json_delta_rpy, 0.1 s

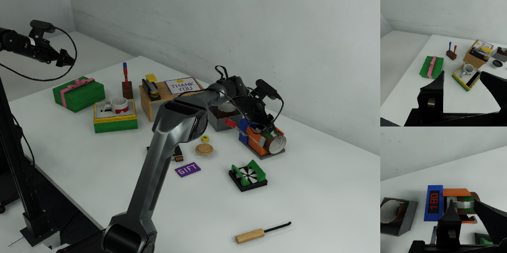R 595 -220 108, 64 -18 -74, -31 -95 -4, 48. L 250 360 261, 79 21 -57, 24 -97 -1, 82. Camera -274 -748 738, 60 59 -54, 70 -71 -1

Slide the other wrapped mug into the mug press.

{"right": {"position": {"x": 0.8, "y": 1.2, "z": -0.4}, "grip": 0.04}}
